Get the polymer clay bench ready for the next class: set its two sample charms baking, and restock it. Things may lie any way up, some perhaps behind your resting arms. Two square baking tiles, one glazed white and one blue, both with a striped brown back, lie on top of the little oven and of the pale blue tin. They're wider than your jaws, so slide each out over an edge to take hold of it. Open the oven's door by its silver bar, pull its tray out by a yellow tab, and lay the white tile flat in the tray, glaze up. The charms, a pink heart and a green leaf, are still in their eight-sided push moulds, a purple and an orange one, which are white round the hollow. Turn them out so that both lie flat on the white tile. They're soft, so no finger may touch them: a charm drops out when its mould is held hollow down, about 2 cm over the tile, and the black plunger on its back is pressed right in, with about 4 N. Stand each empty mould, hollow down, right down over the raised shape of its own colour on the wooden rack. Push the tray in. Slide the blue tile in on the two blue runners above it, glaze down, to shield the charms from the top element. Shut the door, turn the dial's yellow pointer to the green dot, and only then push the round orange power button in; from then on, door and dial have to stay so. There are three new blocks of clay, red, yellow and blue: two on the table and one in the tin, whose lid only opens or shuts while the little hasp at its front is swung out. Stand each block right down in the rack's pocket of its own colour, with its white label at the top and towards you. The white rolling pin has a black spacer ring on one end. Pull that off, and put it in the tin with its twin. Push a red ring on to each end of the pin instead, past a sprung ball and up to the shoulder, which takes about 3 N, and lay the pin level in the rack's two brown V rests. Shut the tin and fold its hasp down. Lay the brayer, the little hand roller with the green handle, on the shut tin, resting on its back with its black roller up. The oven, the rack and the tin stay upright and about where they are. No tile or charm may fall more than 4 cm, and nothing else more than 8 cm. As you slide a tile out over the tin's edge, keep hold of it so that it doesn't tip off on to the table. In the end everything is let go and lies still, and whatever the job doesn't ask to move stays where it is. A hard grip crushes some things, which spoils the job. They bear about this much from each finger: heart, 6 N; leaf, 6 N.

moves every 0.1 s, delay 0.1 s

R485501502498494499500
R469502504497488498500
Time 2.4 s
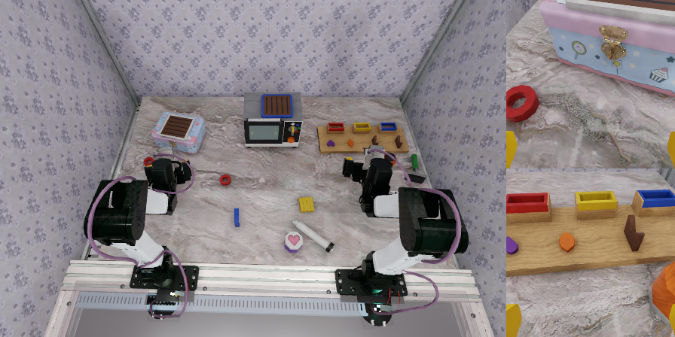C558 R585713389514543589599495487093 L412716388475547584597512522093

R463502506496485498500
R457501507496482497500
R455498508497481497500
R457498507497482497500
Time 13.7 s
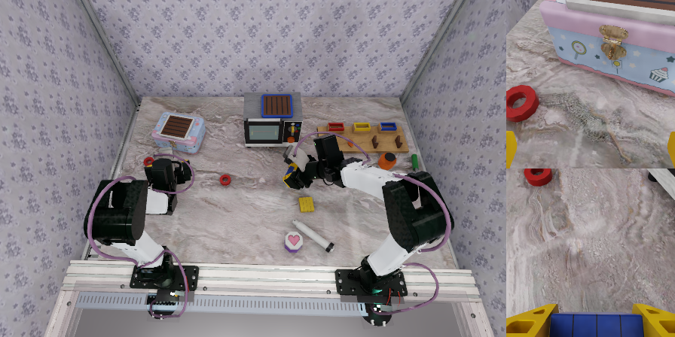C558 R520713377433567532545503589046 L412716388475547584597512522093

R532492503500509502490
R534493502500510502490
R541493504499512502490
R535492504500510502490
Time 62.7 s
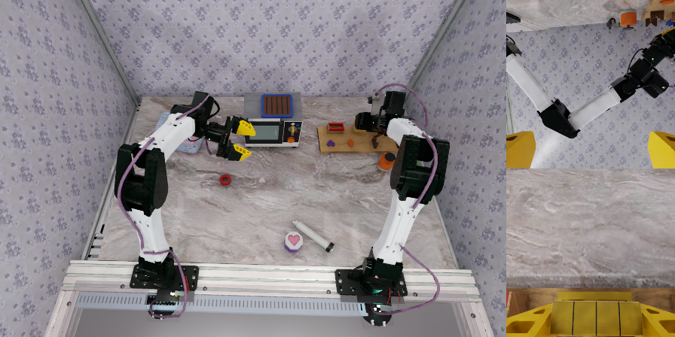C558 R594714434491572569599510503045 L488680380595526482520494598069

R503501499
R503501499
R503501499
R503500499
R503499499
R502499498
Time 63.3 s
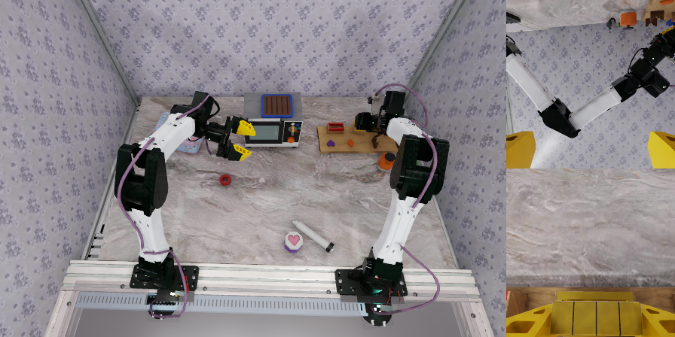C558 R594715434490573568599511503045 L488680380595526482520494598069

R502499498
R502499498
R502499499
R502499499
R503499500501501497490
R503500502502502495490
R502501502501502494490
R501503503502501493490
R500505502501502492490
R499507502501501492490
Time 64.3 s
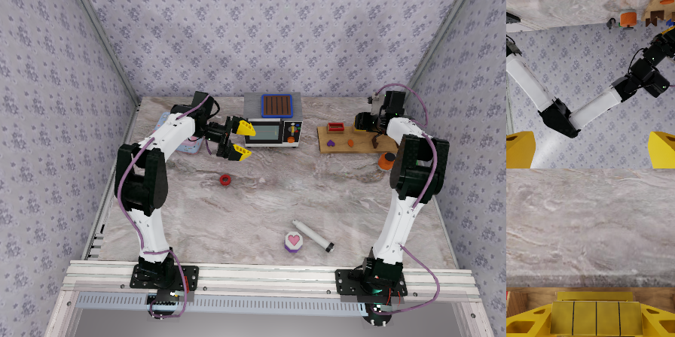C558 R594715434491573567599510502045 L488680380595526482520494598069

R497508501500501494490
R496508499500500496490
R496508499500500497514
R496508499500500497505
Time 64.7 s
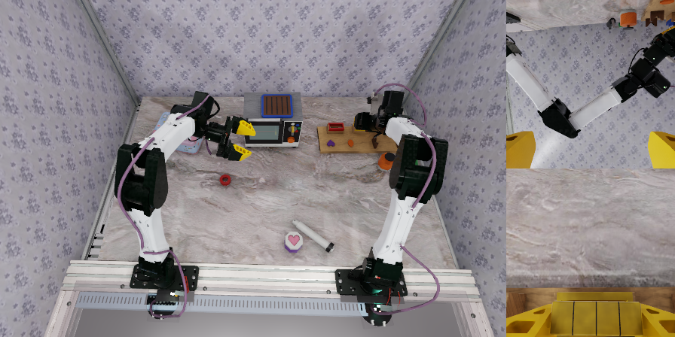C558 R594715434493574567600509502048 L488680380595526482520494598069

R495508500500499497517
R494507500501498498512
R495498492502499498508
R494488485503499498500
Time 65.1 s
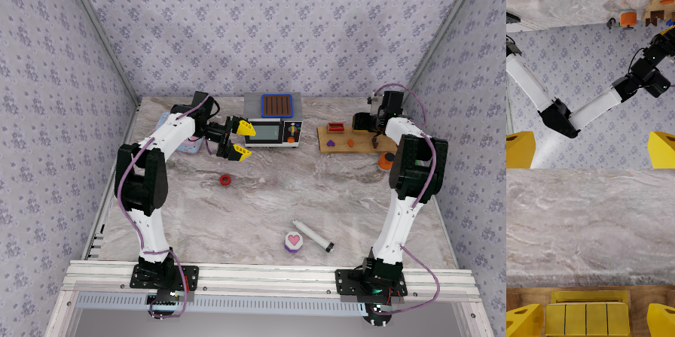C558 R595717433494575566600507500065 L488680380595526482520494598069

R496466479506499498500
R498440477510499497500
R498442485511499497500
R499453494510499498500
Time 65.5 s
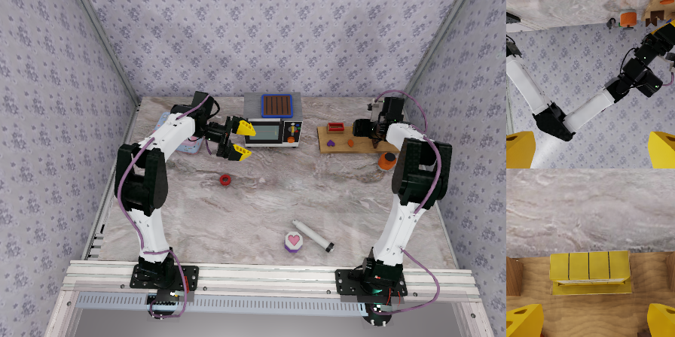C558 R595709425496573569600506499065 L488680380595526482520494598069

R497473499506498498500
R496487499503498499500
R496488499503498499500
R496488499503498499500
R496487499503498499500
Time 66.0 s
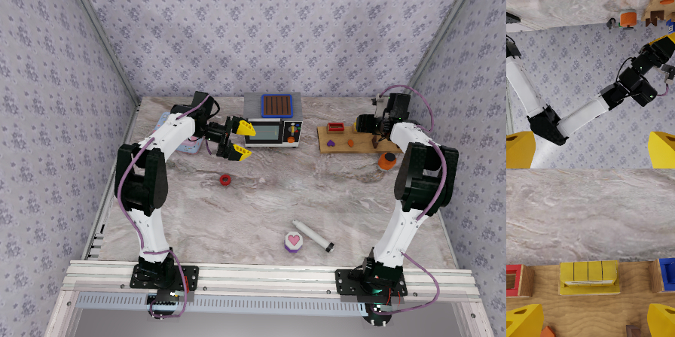C558 R595708425497572569600505499065 L488680380595526482520494598069

R496486501504498499500
R497486502504499499500
R498491501
R499497501
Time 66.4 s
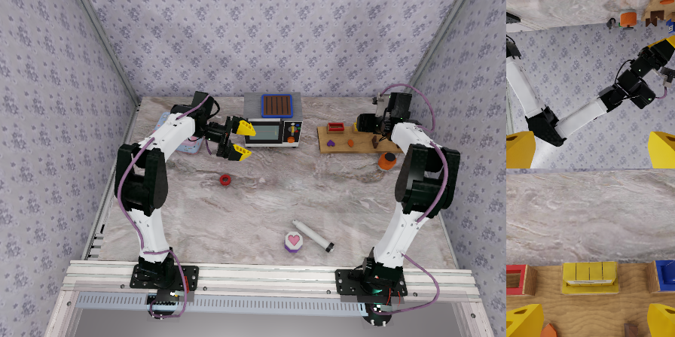C558 R595704425497570571600504500065 L488680380595526482520494598069

hold
R500500502
R500499503
R500499502
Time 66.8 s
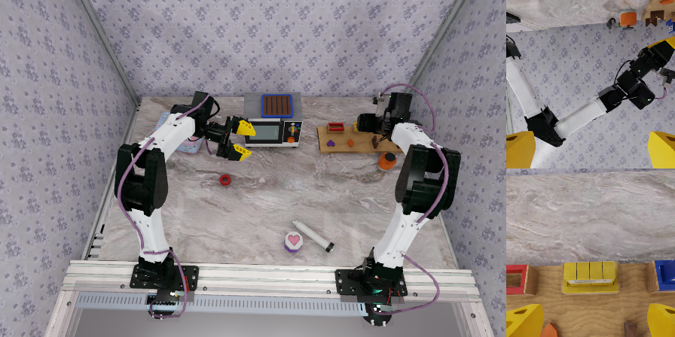C558 R595704425497570571600504500065 L488680380595526482520494598069

hold
hold
hold
hold
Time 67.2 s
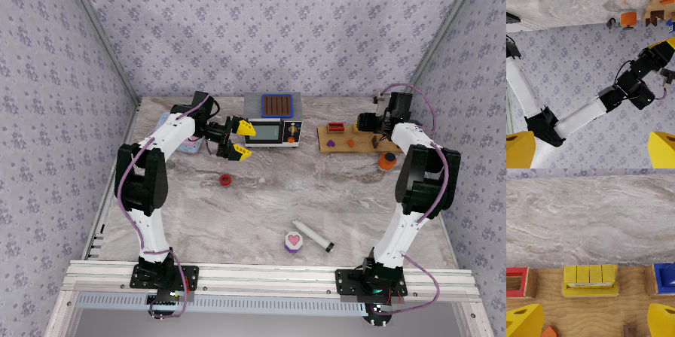C558 R595704425497569572600504500065 L488680380595526482520494598069

R487495502499496496500 L494501499504502504500
R473489503498491492500 L488501497508504508500
R465485504498489490500 L485503495509505510500
R460479503498487488495 L481508490509506512500
R462475501498487487495 L476512489508506514500
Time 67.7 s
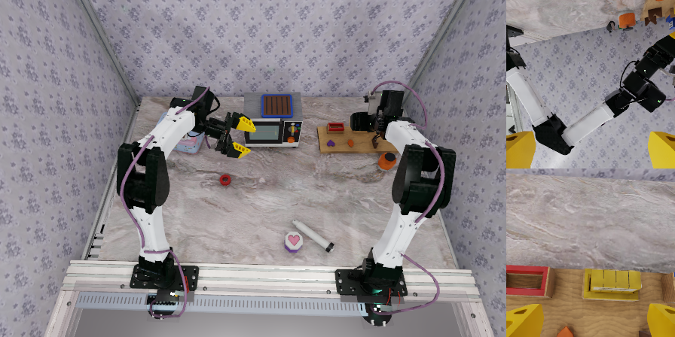C558 R585702427495570571599497510064 L487678380592533481526482595069

R469477499497489487500 L476512490507505514500
R468475496497489487500 L475511490508506514500
R467473493497488486500 L475511489509506514500
R469476492497489487500 L476510490508506513500
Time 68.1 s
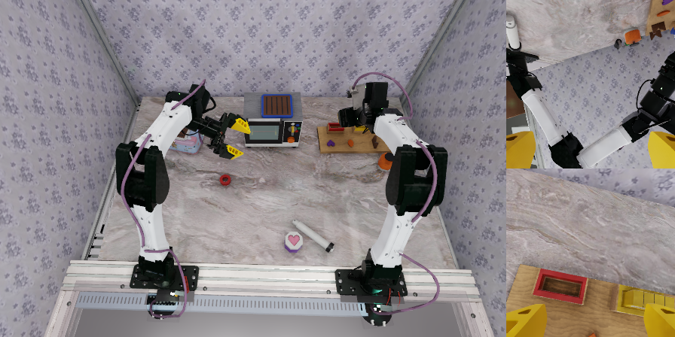C558 R573697428494572569596486523061 L482679379587546481533474591069

R468474490498488486495 L475509490509506514500
R467474488498488486495 L474506490510506515500
R471476488498489486500 L476504491510506514500
R470474486498489486500 L474502490511506514500
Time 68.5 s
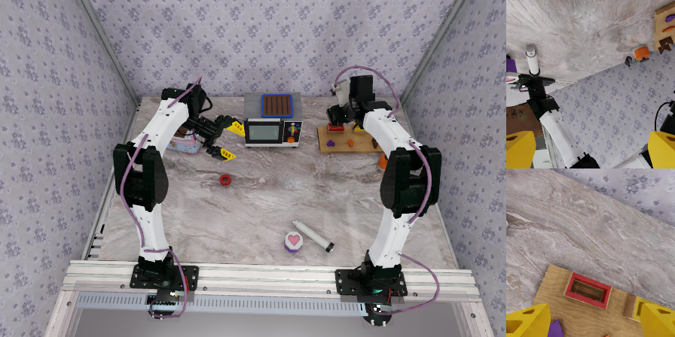C558 R560690426494573568589473537057 L476683379579559481543469585069

R470473484499488486500 L473499489513506514500
R474474484499490487500 L474497489512506513500
R473473482499489486494 L473494488514506513500
R472472480499488485494 L473493487514506514500
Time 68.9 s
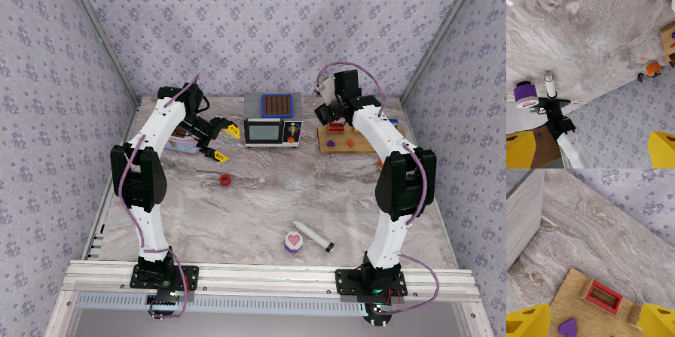C558 R549684423494573568580463548053 L470684379571569485552463577069

R475475481499489486500 L474494487513506513500
R474475478499488486500 L473496486513506514500
R474475476499488485500 L471500485513507515500
R479478478499490486500 L473502485511506514500
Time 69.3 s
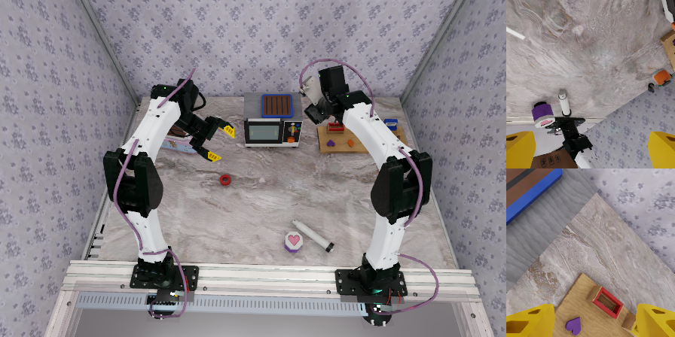C558 R540679419493574567569455556051 L466683379564577491559459569069

R475480477499488485495 L471502487512506515500
R473482477499487483495 L469502488515506516500
R480486481499490485500 L473501490513505514500
R475492483499488484500 L471500492516506515500
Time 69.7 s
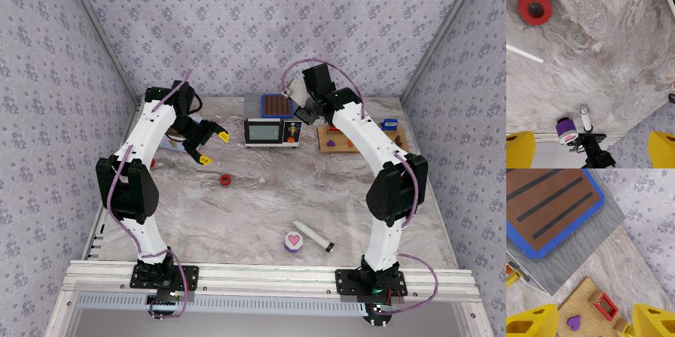C558 R528672414493573568553445565047 L459683375553585496569460560069

R473500484497487481500 L470500496518507516500
R466506486497486479494 L467502495520508517500
R460514488496485479494 L466501497521508518500
R473525491494489481500 L472500499518506515500
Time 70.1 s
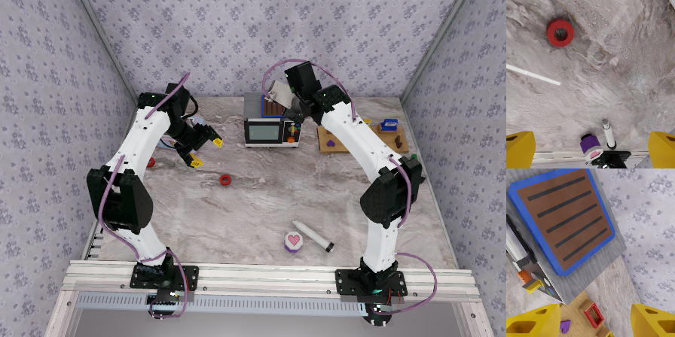C558 R517667410492571570536437568041 L453683373543590504578461550069

R476531491493489479500 L472499501518506515500
R475529489494488477500 L470501501519507516500
R478522491496490481500 L473501500517505514500
R473524486496489480495 L472499501518506515500
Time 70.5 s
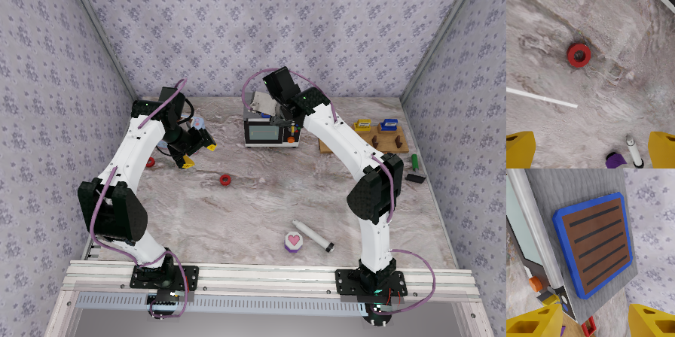C558 R506671407494574567515434573040 L447684372532593515586464538069

R473526485496488479495 L471498502520507516500
R479524489496491481500 L474498503517505514500
R486523492496495488500 L471498502519505515500
R494519497495499494500 L469497504521506517500
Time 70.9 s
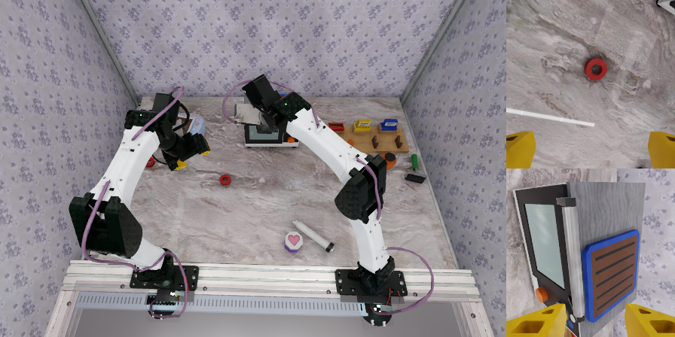C558 R498674404495574567501433574037 L443683372526594524590468528069

R500516500496501496500 L466499501523507519500
R501516501496501496500 L465496503525508520500
R502517501496501496500 L465495505526509520500
R501517500496501496500 L464494507526509521500
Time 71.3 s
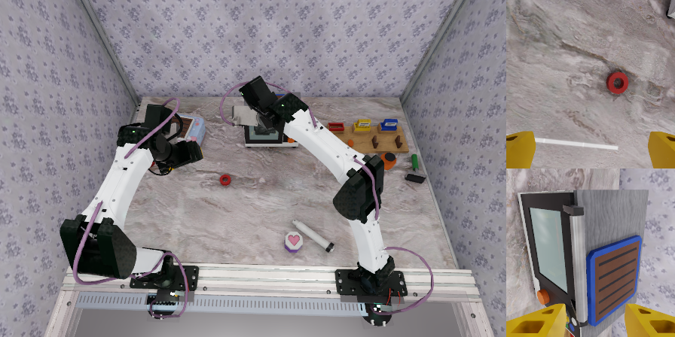C558 R497673404495574567501433574037 L434685369515590540597478513069

R501517500496501496500 L466493507525508520500
R501517500496501496500 L470492508523507519500
R502516500496501496500 L473491508521506517500
R502513500496501497500 L480492509517503513500
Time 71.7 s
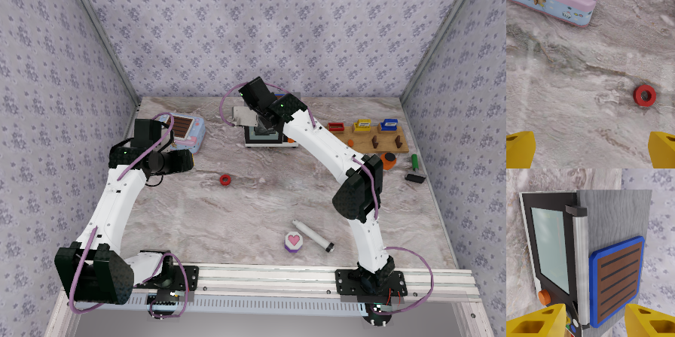C558 R497676404496575566500434575037 L428685369508585553599489503069

R502506500 L481492508515502511500
R502498500 L482492508514502510500
R501496500 L481493506514501511500
R500498500 L482492505515502511500
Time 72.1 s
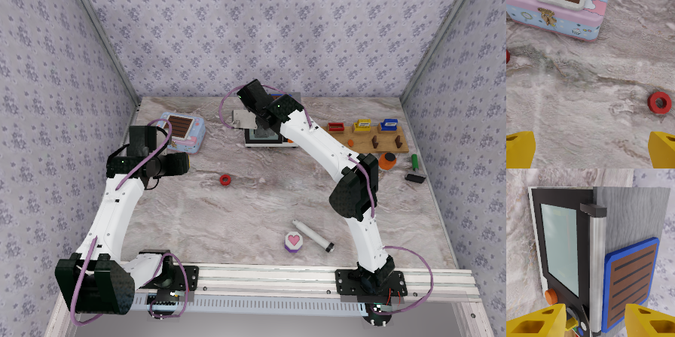C558 R497678404497577564499436577037 L425684369505581559600495498069

L482492504515502511500
L483491505513501509500
L487491506511500507500
L491492506509499505500
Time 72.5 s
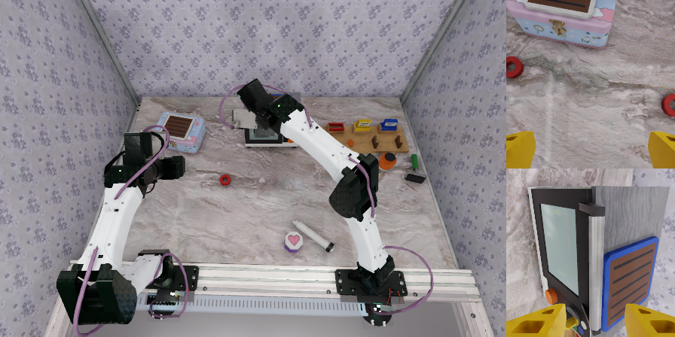C558 R498678404497577564499436577037 L423684369503577564600501495069

L492493505508498504500
L492494504507498504500
L492493504507498503500
L492493504506498503500
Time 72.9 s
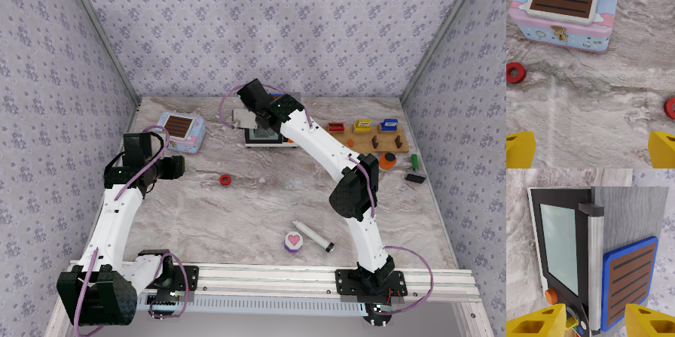C558 R498678404497577564500436577037 L422683370502575567600502495069

L494495504505498502500
L496497503503499502500
L498500501
hold
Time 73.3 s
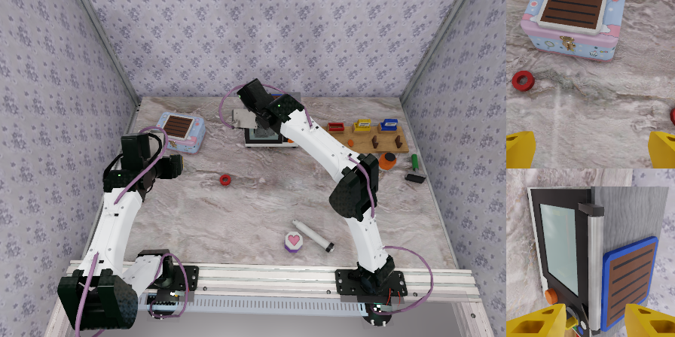C558 R498678404497577564500436577037 L421682371500572569600505496069

hold
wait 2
R501506506500501499500
R502511512500502499500
R501513513
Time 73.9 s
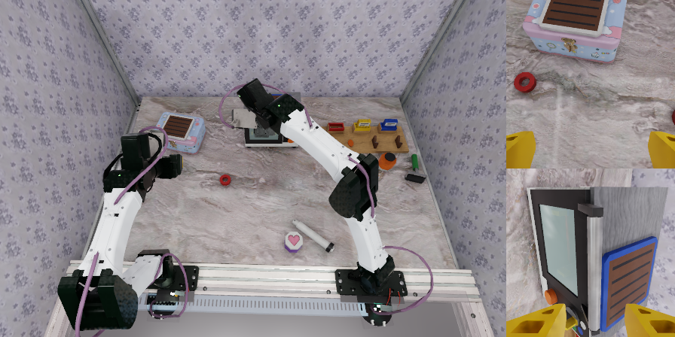C558 R497679405498577564499436577037 L421682371499572570600505496069

R502516513499502498500
R502512513
R501509513
R501507511500502500500
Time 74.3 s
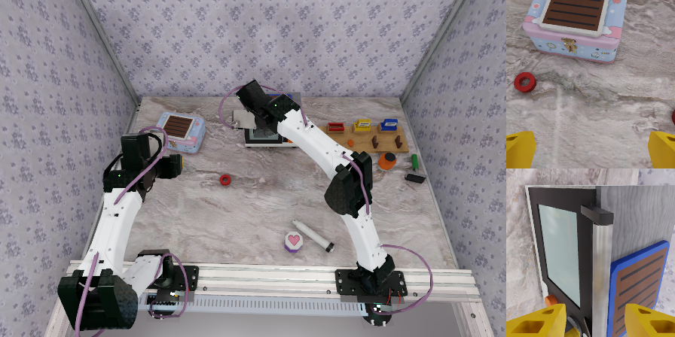C558 R498683407500578563500437578037 L421682371499572570600505496069

R500506509
R500506509
R502508507
R502509509
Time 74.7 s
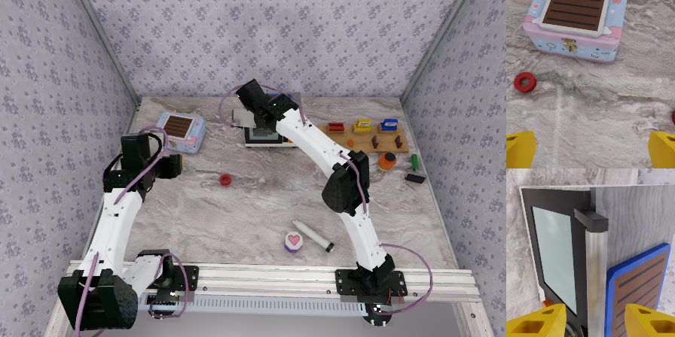C558 R497684410500578563501437578037 L421682371499572570600505496069

R501507508
R500505507
R499502505
R499501505
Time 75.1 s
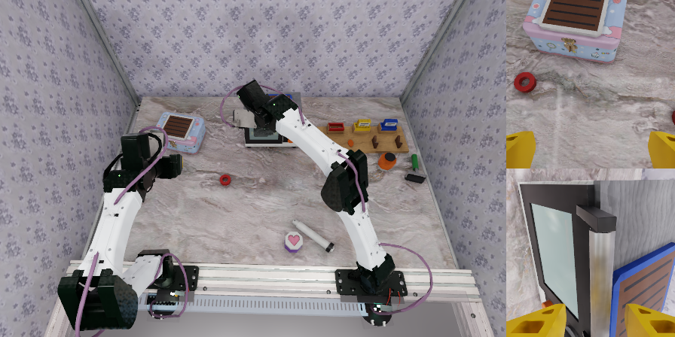C558 R498686410501578562501438578037 L421682371499572570600505496069

R499501505
R499501505
R499501504
R498500503
R498500502
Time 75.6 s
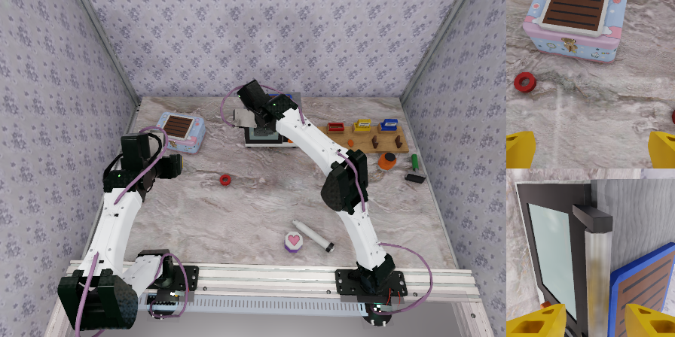C558 R498686411501578563501437578037 L421682371499572570600505496069

hold
hold
hold
R500499500500500499487
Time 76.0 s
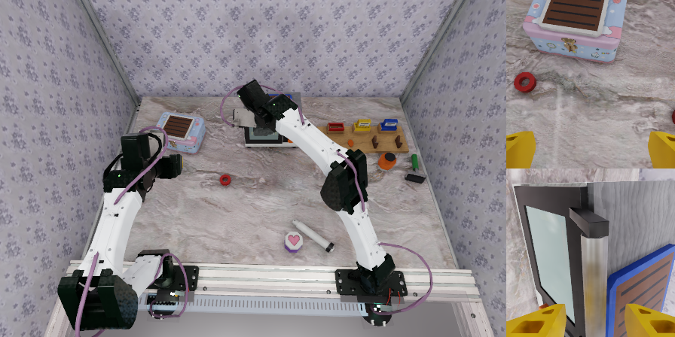C558 R498686412501578563502437578037 L421682371499572570600505496069

R500499499500500499487
R500500499500500499482
R502502498499500499487
R502502498499500499481
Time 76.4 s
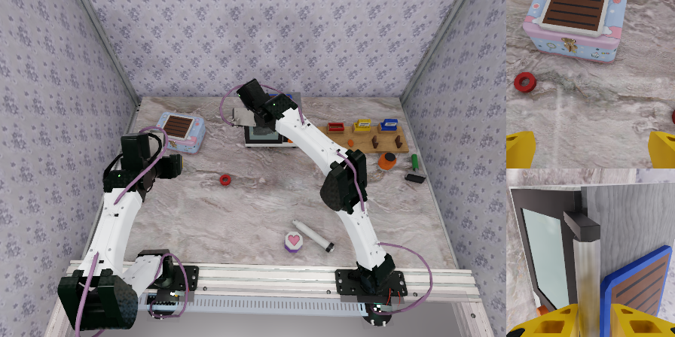C558 R497686412500578563501437578013 L421682371499572570600505496069

R502500499500501499487
R501498502502503501489
R501496505503504502489
R500498493504504502489
R500500482504504502490
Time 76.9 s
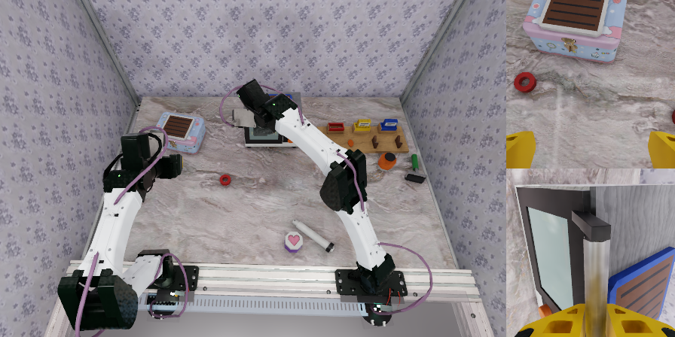C558 R497686411500577564500436577011 L421682371499572570600505496069

R501505471503505503490
R503510462501505503490
R503516457499505503490
R503520457499505503490
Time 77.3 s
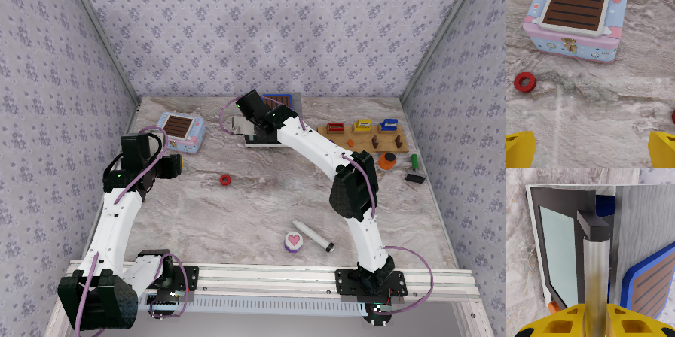C558 R497688403501575566500434575011 L421682371499572570600505496069

R502525461498505503490
R502529464499505503490
R501533468499505503490
R501536471499504504490
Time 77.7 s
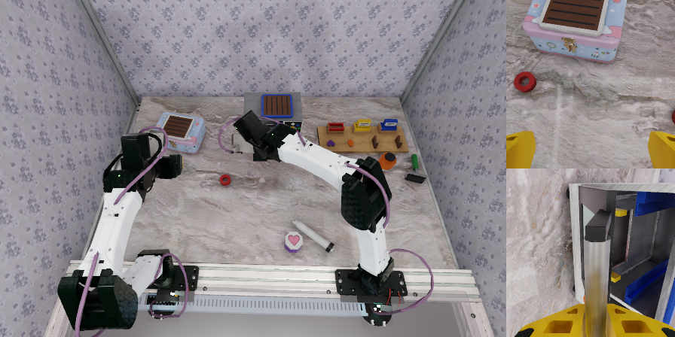C558 R497695391501576565500435576011 L421682371499572569600505496069

R500537477499504504490
R499536481500503504490
R497533487502502505490
R496530492503502505490
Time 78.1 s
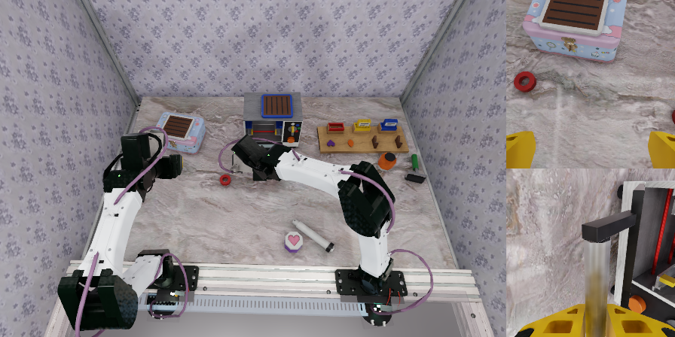C558 R497709381502579562500438579011 L421682370499572569600505496069

R496527496503501505490
R496525498503501504490
R496522499502501504490
R496521501502501503490
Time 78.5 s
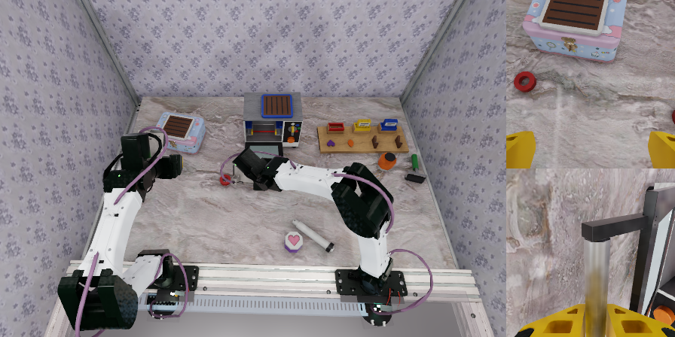C558 R497717379501578562500438578011 L421682370499572569600505496069

R496518502502500503490
R496516502502500503490
R497514502
R497511502502500502490
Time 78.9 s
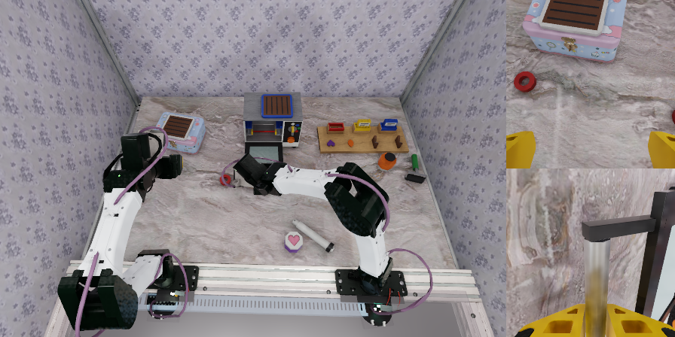C558 R497722379501578562500438578011 L421682370499572569600505496069

R498510502
R499509501501500501490
R500510501
R500509500
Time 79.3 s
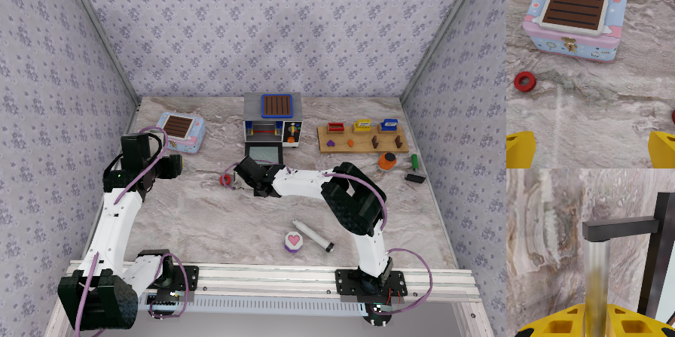C558 R497724379501578562500438578011 L421682370499572569600505496069

R500508500
R500506500
R500504500
R500504500
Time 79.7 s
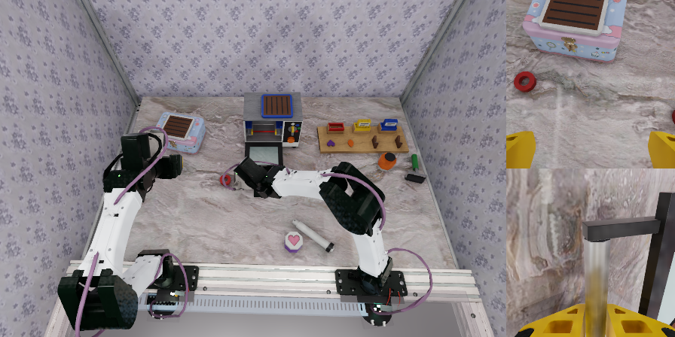C558 R497725379501578562500438578011 L421682370499572569600505496069

R500504500
R500503500
R500502500
R500502500
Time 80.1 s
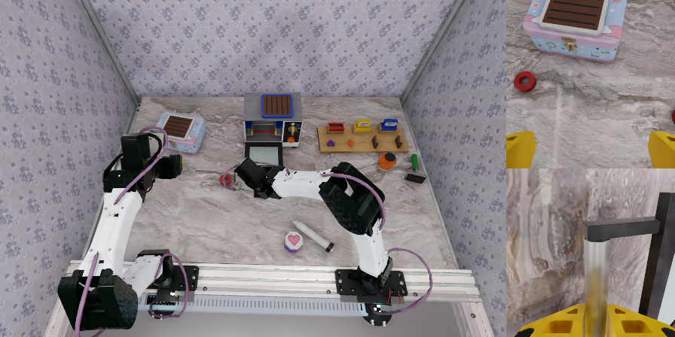C558 R497726379501578563500437578012 L421682370499572569600505496069

R500502500
R500502500
R500502500
R500502500
R500502500
R500502500
R500502500
R500502500
R500502500499500500514
R500502499
R500502500499500500509
R502502498
R503493490499499500500
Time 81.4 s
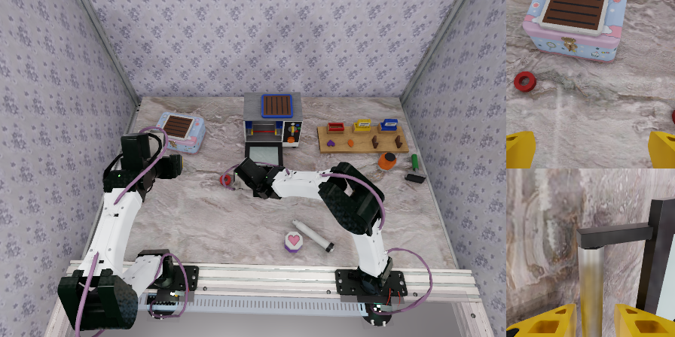C558 R496725380500577564501436577022 L421682370499572569600505496069

R503483483500497502500
R503467473502495505500
R499445469506494509500
R496450473505494508500
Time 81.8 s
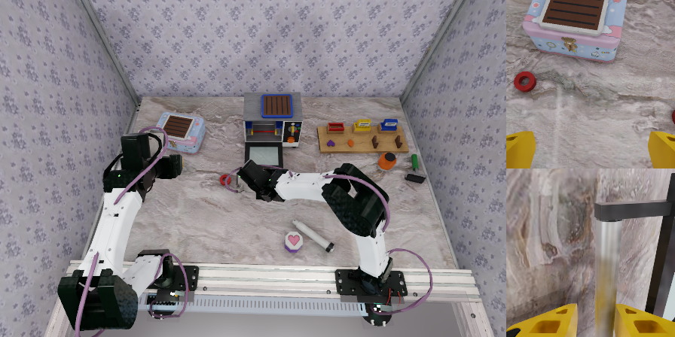C558 R498720374496576565500435576022 L421682370499572569600505496069

R494465483503496506500
R500483492
R503492494
R503492494
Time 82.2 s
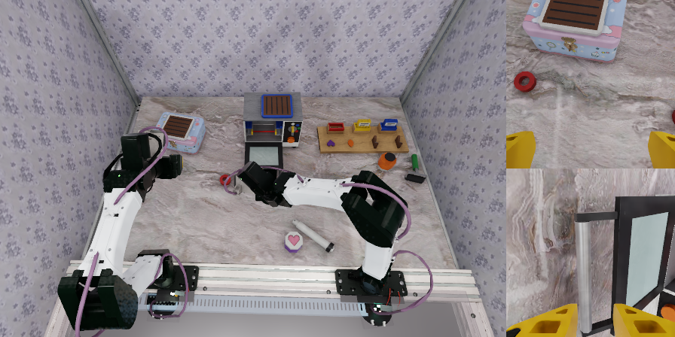C558 R497715372492574567501433574022 L421682370499572569600505496069

R503492494
R503492495
R501492495
R500493497
R499497497
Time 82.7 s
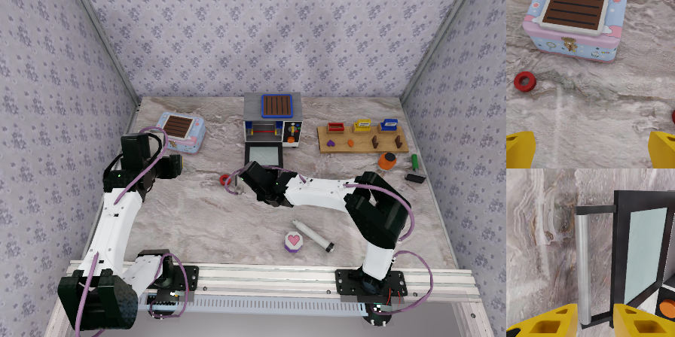C558 R498713371492574567501433574022 L421682370499572569600505496069

R499500498
hold
hold
hold
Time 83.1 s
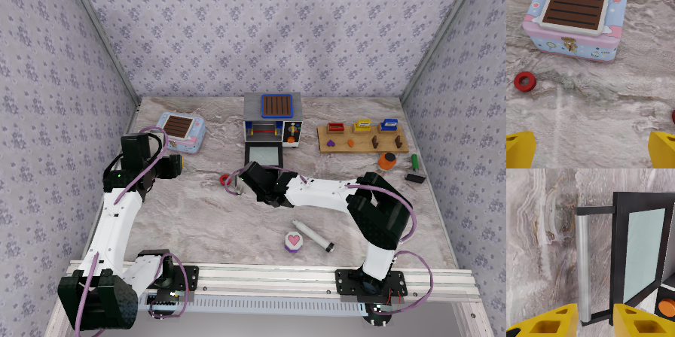C558 R497713371492574567501433575022 L421682370499572569600505496069

hold
R502499508501505506500
R504498515501510512500
R505495521502514518500
R503491526504517523500
R502488529506518525500
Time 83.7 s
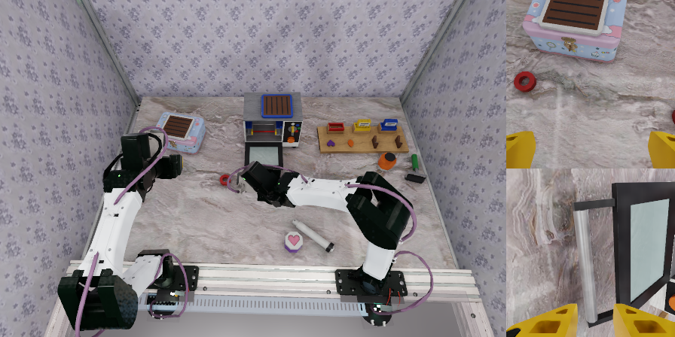C558 R500715374491574567517435574022 L421682370499572569600505496069

R500487529506518526500
R498486529506518526500
R499485530507519527500
R500486531507519527500
